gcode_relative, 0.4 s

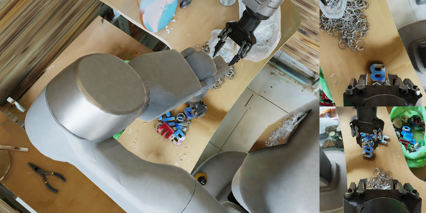R 313 -218 129, 6 48 -87, 99 -12 0, 50. L 299 -74 44, -3 -9 -100, -95 30 0, 48. Camera 173 226 949, 21 -25 -94, -76 -65 0

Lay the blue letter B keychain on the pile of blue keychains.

T1 G91 G1 X0.0 Y0.0 Z0.0 A0.0 B0.0 C0.0 S50.8
T2 G91 G1 X-0.3 Y-1.3 Z-18.8 A0.0 B0.2 C0.3 S47.4
